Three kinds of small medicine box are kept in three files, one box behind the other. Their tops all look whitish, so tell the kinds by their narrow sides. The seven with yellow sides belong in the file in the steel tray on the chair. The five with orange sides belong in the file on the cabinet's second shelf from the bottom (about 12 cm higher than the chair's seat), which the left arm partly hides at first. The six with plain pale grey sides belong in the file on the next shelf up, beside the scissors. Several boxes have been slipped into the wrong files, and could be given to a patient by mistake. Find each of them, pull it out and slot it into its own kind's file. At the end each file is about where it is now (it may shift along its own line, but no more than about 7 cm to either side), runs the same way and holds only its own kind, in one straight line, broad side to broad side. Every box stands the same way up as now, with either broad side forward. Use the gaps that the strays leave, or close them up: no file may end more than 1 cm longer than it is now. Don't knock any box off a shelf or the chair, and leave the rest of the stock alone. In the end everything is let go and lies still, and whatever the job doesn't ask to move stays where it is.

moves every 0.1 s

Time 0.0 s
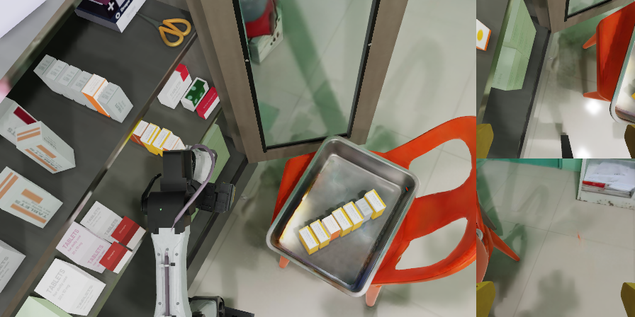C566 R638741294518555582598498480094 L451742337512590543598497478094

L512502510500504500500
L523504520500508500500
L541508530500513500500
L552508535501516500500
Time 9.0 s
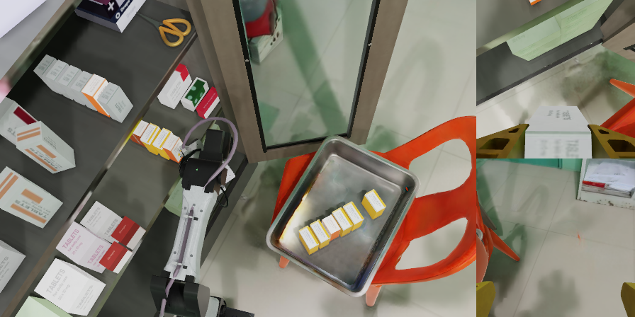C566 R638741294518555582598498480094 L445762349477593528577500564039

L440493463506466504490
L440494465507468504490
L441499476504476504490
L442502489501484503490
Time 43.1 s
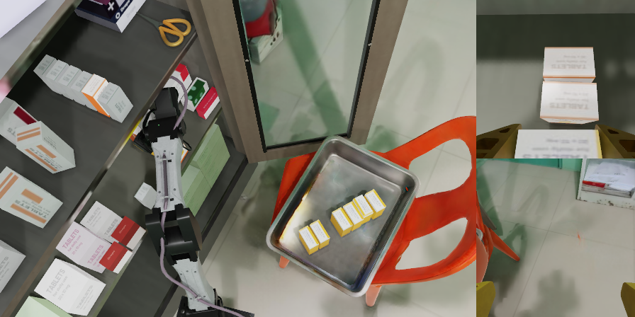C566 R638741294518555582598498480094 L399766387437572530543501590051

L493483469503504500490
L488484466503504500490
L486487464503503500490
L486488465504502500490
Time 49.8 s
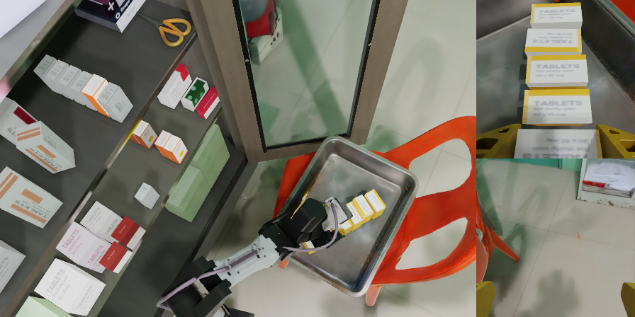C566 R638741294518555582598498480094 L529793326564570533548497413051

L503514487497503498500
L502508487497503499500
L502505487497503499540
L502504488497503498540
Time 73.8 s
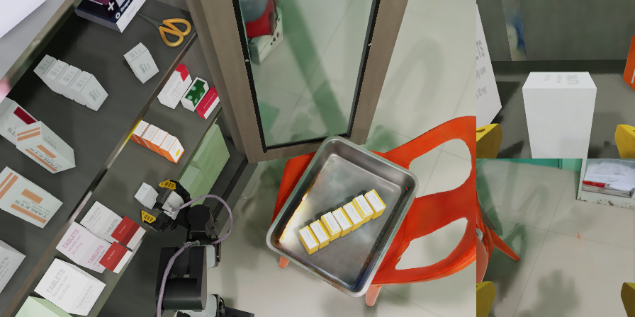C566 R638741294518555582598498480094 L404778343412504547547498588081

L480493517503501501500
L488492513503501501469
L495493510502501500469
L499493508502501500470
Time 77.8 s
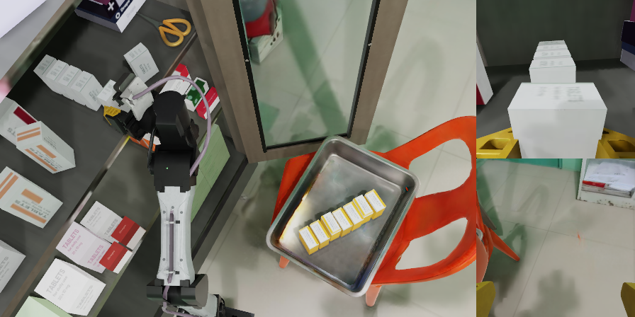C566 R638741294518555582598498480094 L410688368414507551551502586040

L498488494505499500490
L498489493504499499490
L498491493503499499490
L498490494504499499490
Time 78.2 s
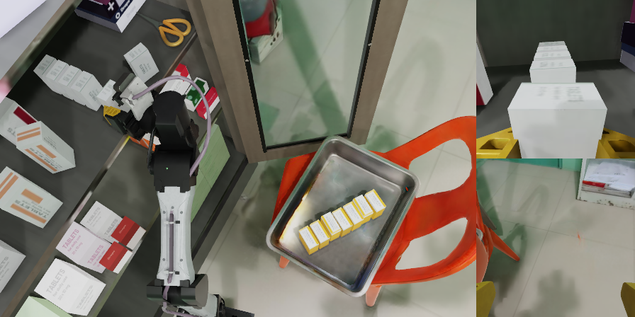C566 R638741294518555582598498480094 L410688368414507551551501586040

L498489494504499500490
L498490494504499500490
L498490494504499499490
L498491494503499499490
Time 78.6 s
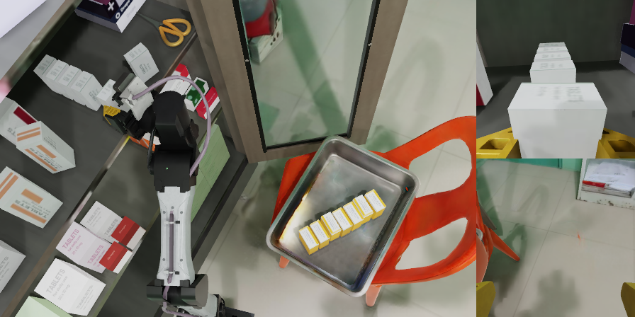C566 R638741294518555582598498480094 L410687368414507551551501586040

L498490494504499499490
L498490494504499500490
L498490494504499500490
L498491494504499499490
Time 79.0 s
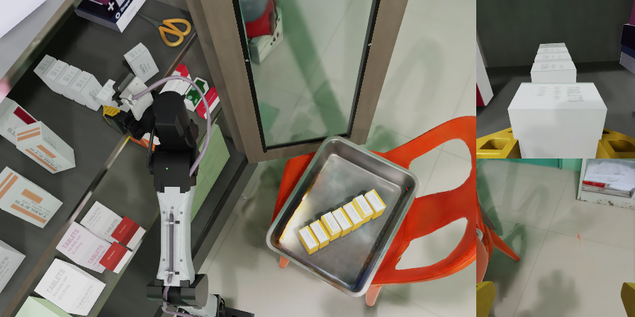C566 R638741294518555582598498480094 L410687368414506551551501586040

L498492494503499499490
L498492494503499500490
L498491494504499500490
L498491494504499499490
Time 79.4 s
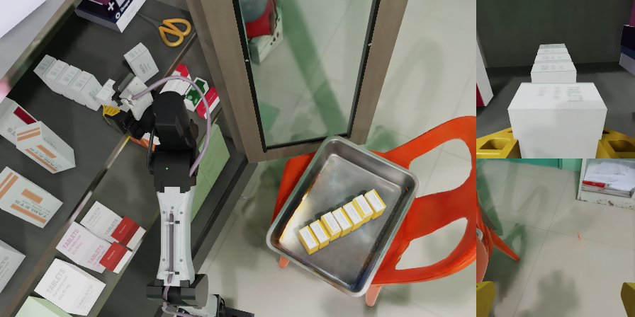C566 R638741294518555582598498480094 L410687368414506551551500586040

L498493494
L498493494
L498492494503499500490
L498492494503499500490
L498492494503499499490
L498492494503499499490
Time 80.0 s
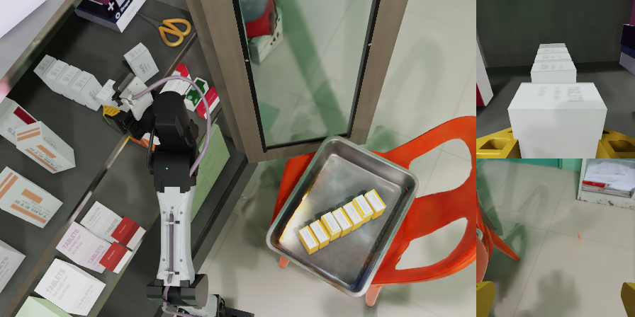C566 R638741294518555582598498480094 L410687368414507551551501586040

L498492494503499499490
L498491494504499500490
L498491494504499500490
L498492494503499499490
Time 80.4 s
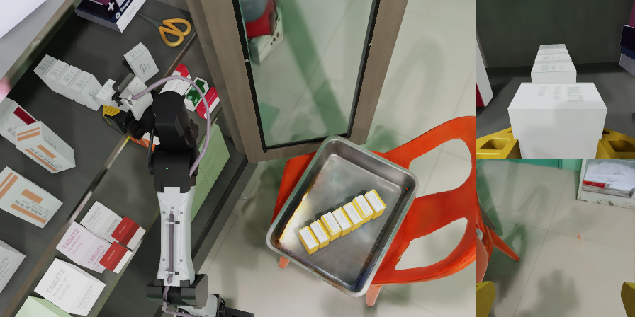C566 R638741294518555582598498480094 L410687368414506551551500586040

L498493494
L498492494503499499490
L498490495505499500490
L498490495504499500490
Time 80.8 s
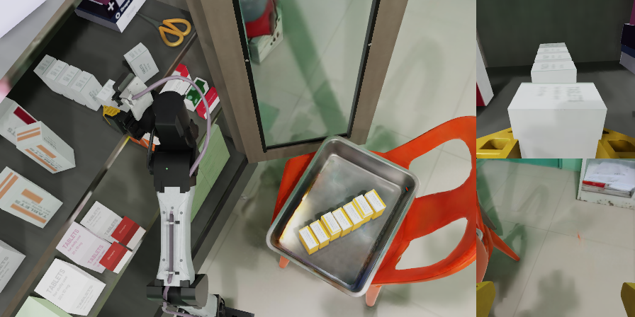C566 R638741294518555582598498480094 L410687368414506551551500586040

L498492495503499499490
L498494494
L498492494503499499490
L498491495504499500490
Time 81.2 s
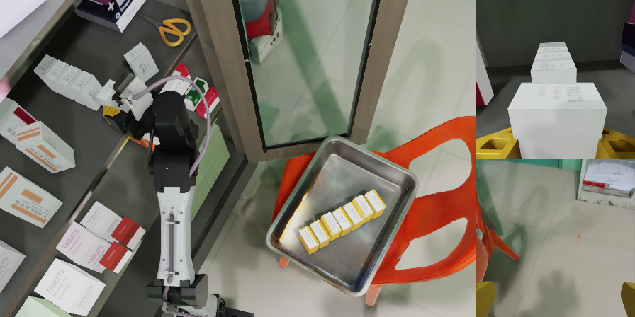C566 R638741294518555582598498480094 L410687368414507551551501586040

L498491495504499500490
L498492495504499499490
L498493494
L498493494
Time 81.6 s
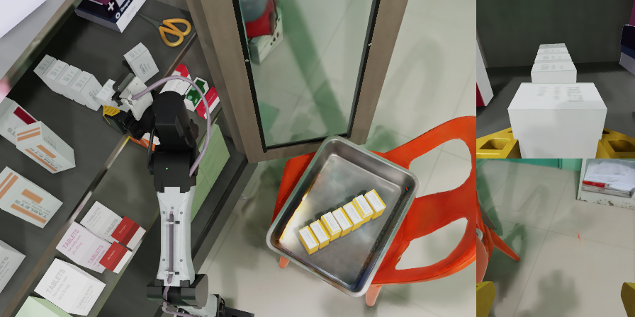C566 R638741294518555582598498480094 L410687368414506551551500586040

L498492495503499500490
L498492495503499500490
L492494500504498499505
L486496505506497498500
L481497509507497498500
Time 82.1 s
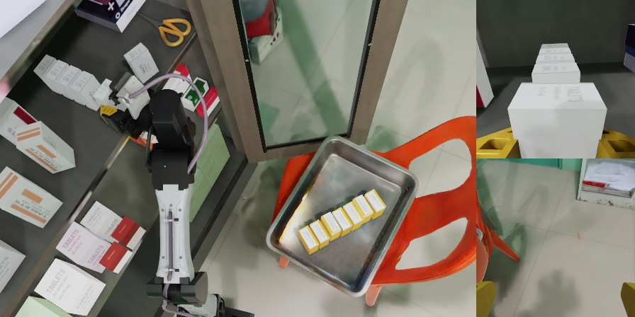C566 R638741294518555582598498480094 L408688370413506549549500587040

L480496511507498498500
L482494508506499499500
L483491504506499499500
L490489500506499500500
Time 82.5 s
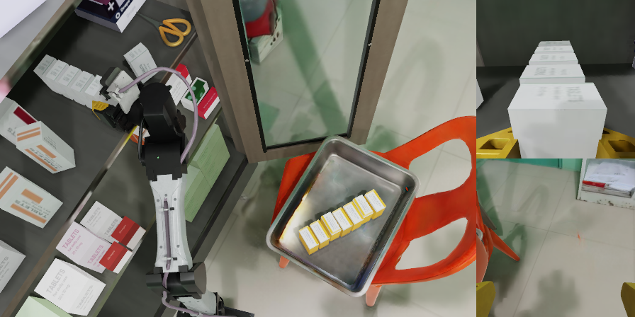C566 R638741294518555582598498480094 L402690373412506547547499588040

L495488498506500500500
L499489497505500500540
L499491497504500499540
L499491496504500499521
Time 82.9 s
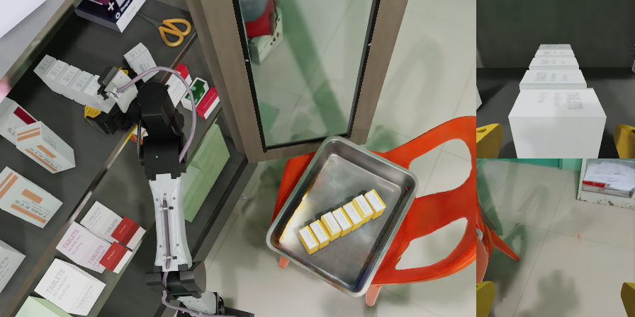C566 R638741294518555582598498480094 L401689374412506547547497588079

L499491496504500500500
L498492496504500500500
L498492496503500500500
L500492491503499499500
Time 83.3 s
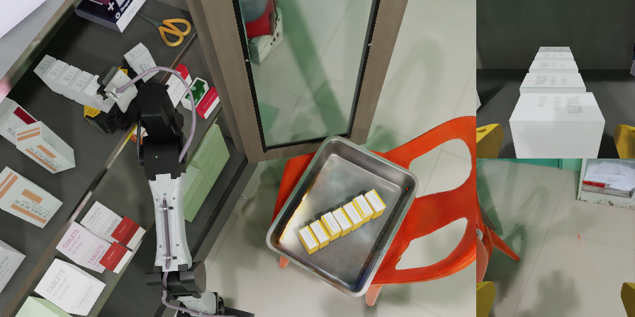C566 R638741294518555582598498480094 L401689374412505548548496588079

L503490485503498500500
L510489480503498500500
L517489475503499500500
L526487469503499500500
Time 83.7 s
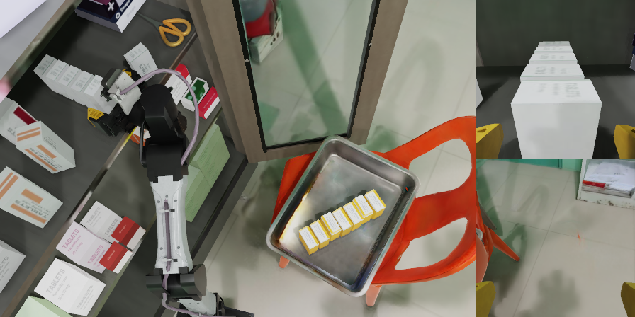C566 R638741294518555582598498480094 L404690372413506548548498588079

L533486464503500500500
L535487464503501500500
L535489465503501500500
L535490478503504500500
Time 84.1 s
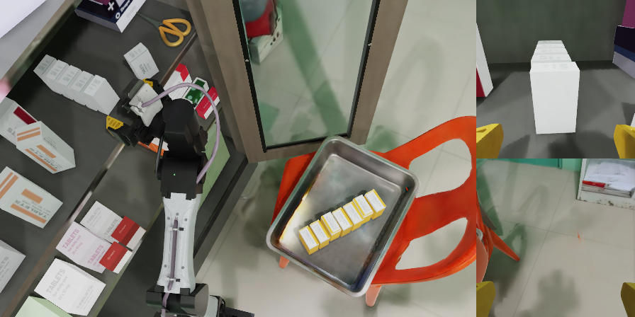C566 R638741294518555582598498480094 L417688366415505553553497585079

L535490490503507500500
L532492510502514500500
L530494525501520500500
L524497536500520500500
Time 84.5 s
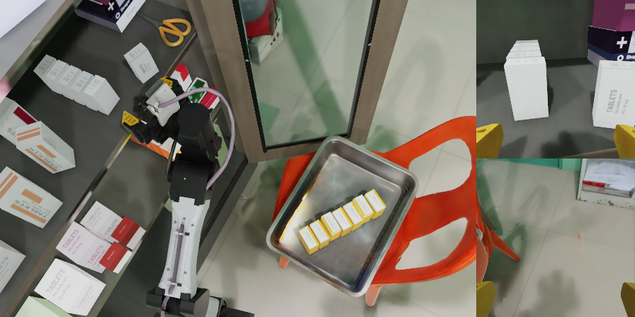C566 R638741294518555582598498480094 L426687369423505564564497577079

L523499543500519500500
L515501537500513500500
L507500528501508500500
L501493513503504499500
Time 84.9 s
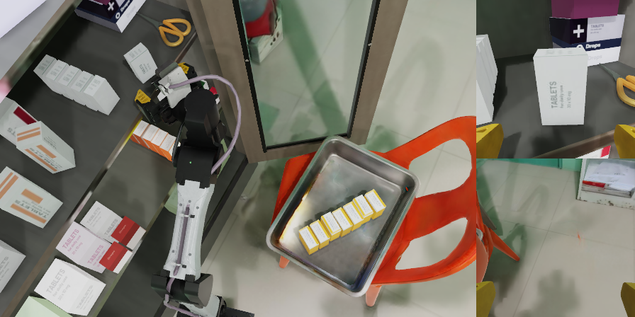C566 R638741294518555582598498480094 L431692381432507573573501568079

L498488502504501499500
L498486497504500499500
L498487496504500499500
L498489497503500499500
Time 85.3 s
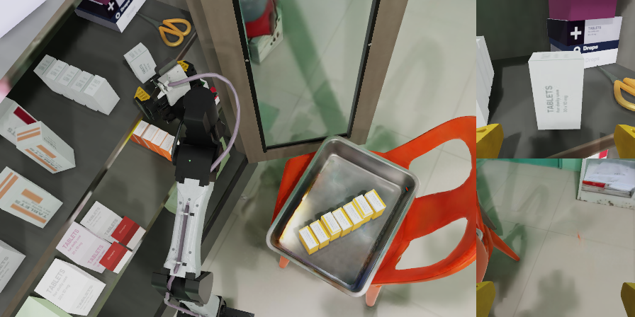C566 R638741294518555582598498480094 L431691382433507574574500567079

L498490497503500499500
L498490497503500499500
L498490497503500499500
L498490497503499499500
L498490497503499499500
L497491497503499499500
L497492497
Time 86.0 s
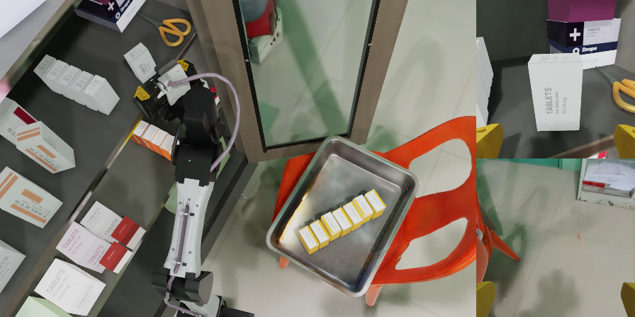C566 R638741294518555582598498480094 L431691382433507574574499567079

L498492497
L498492497
L497492497
L497492497
L498492497
L498492497
L498492497
L497492496
L494492502503500500500
L490493508503500500500
L485492514504500500500
L483492519504500500500
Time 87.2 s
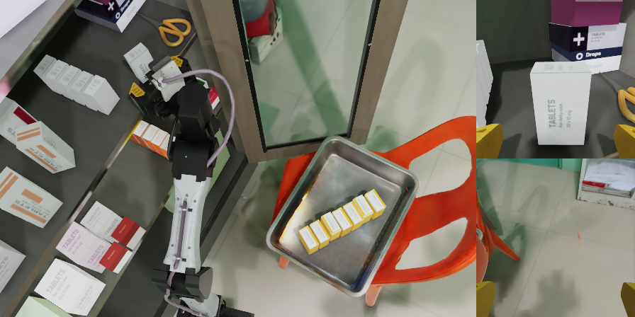C566 R638741294518555582598498480094 L428690385432505573573498568079

L484494519
L485494517502500500500
L487494513
L488493510
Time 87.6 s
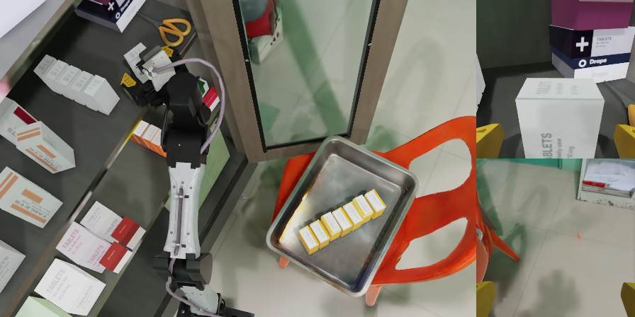C566 R638741294518555582598498480094 L422690391432504573573497569079

L493494505500500500471
L497495502500500500471
L500495500501501500470
L500495499501501500483
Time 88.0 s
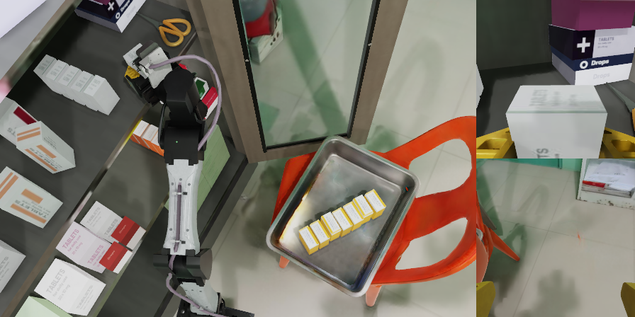C566 R638741294518555582598498480094 L421690392432505573573497569041

L499495498501500500491
L499495498501500500495
L499495498501500500495
L499495498501500500495
L501495497501499500487
L502495496
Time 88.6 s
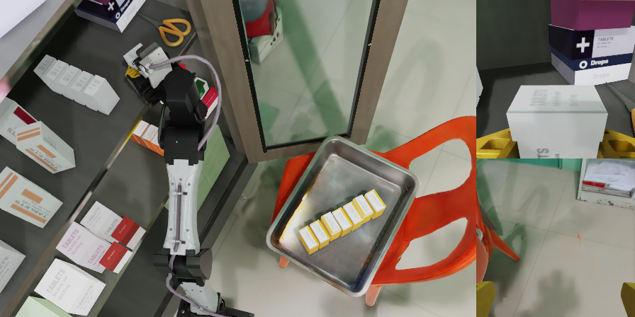C566 R638741294518555582598498480094 L421690392432505573573497568040

L504480485504498500490
L507465473507498499490
L504467463506493499490
L502475458504489498490
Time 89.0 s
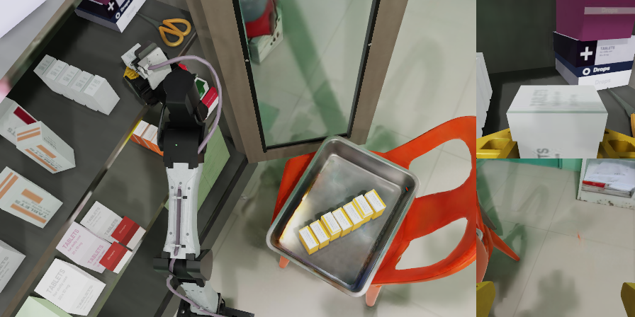C566 R638741294518555582598498480094 L422686388430505571571497570040

L492484447502483498490
L482484436504478498490
L478487436504478499490
L478492442503479499490
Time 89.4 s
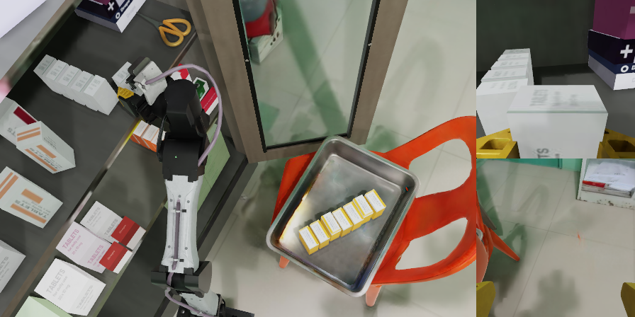C566 R638741294518555582598498480094 L418685375419506558558499581040

L481498459501484499490
L483503472501488499490
L488502482501493499490
L491498484503495499490
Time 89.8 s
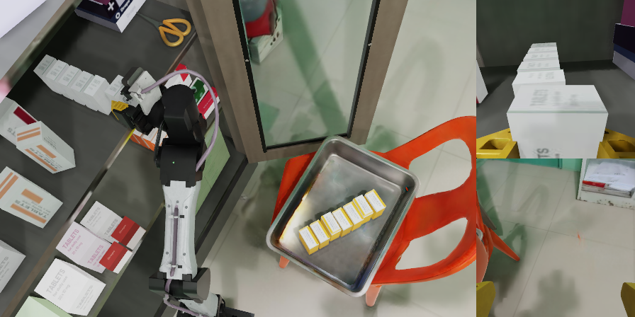C566 R638741294518555582598498480094 L414687371414507550551501586040

L495493484504496499490
L496493485504497499490
L496492485504497499490
L496492485504497499490
L496492485504497499490
L496492485504497499490
L496492485504497499490
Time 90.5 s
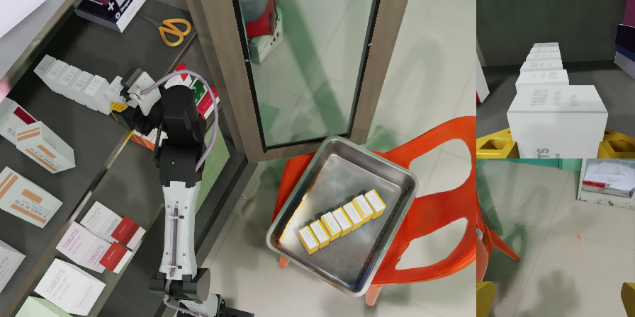C566 R638741294518555582598498480094 L414686370413507550550500587040

L497493486503497500490
L497496491
L499499497
L500502501
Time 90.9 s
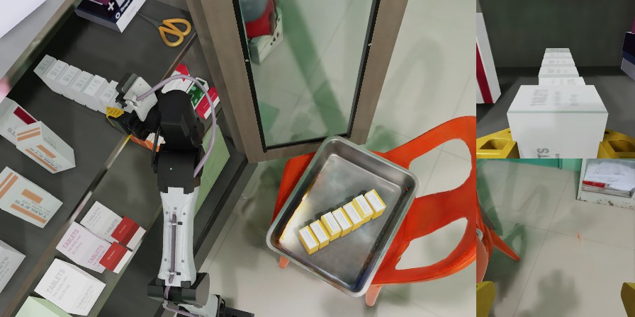C566 R638741294518555582598498480094 L413684366412505548548497588040

L500502502
L500502503
L500502503
L500502503
L500502503
L501502503
L500502503
L500502503
L498505506499502500505
L495507510499504500500
L493511514498504500500
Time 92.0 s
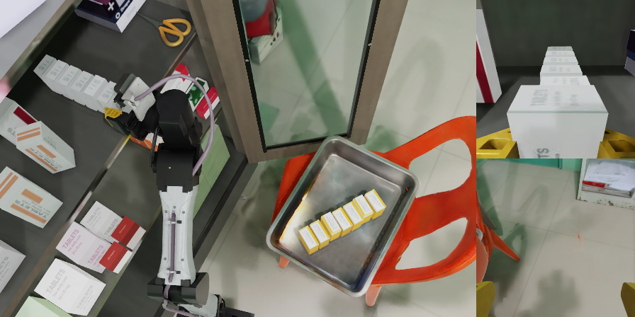C566 R638741294518555582598498480094 L411686367412506547547498588040

L492512516498504500500
L493512516498504500500
L493513516498503500500
L497511515498503501500
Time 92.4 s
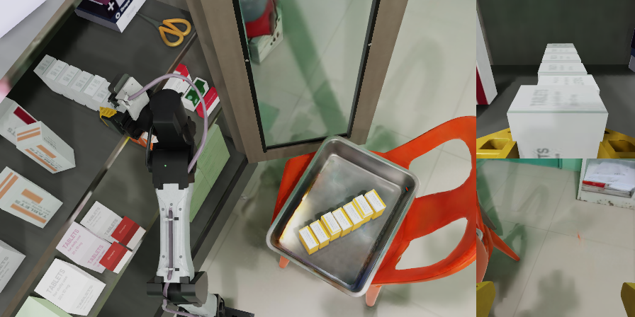C566 R638741294518555582598498480094 L407688368412506547546497588040

L500509513498503501500
L502508512496504501540
L502506510497503500540
L502505509497503500529
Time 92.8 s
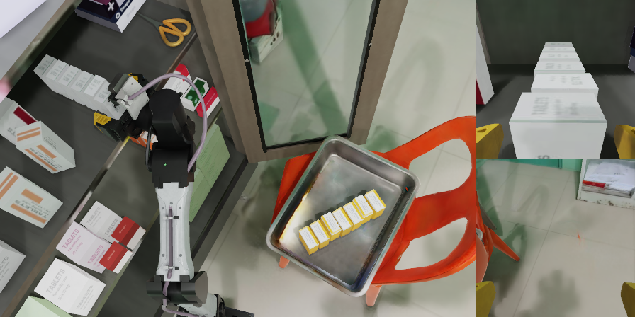C566 R638741294518555582598498480094 L407689369412506547547497588081

L503505509497503500509
L502504509498503500500
L502503509498503500500
L503503509498503500500
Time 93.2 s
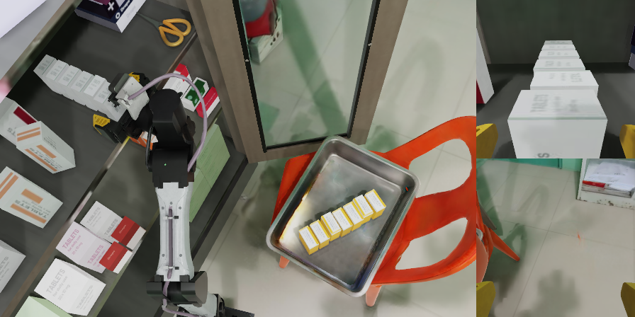C566 R638741294518555582598498480094 L407689369412506547547498588087

L503503509499503501500
L504501506
L506500502499502500500
L511500497498501500500
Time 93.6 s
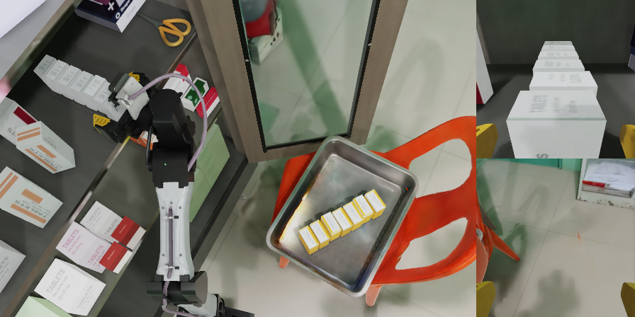C566 R638741294518555582598498480094 L407689369412506547547498588087

L517498493499500500500
L529493487501502500506
L539492483501505500506
L542490480501509501500
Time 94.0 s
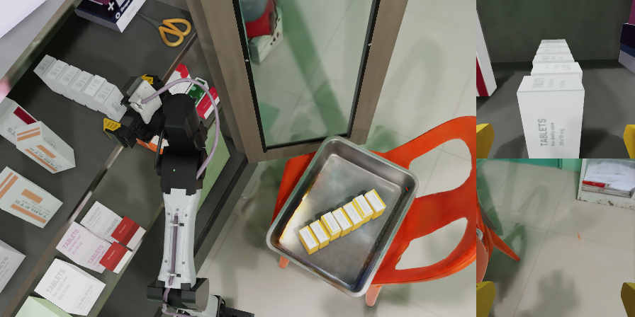C566 R638741294518555582598498480094 L416687365414506550550498586093

L541489480500512501500
L530492485499510501500
L521495490499508501500
L513501497497505501500
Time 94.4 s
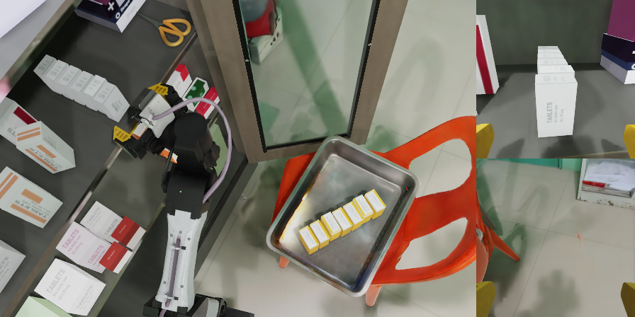C566 R638741294518555582598498480094 L424683358419504558558495582093

L510505503496503502500
L508505506496503501500
L508505506497502501500
L508503506498502501500
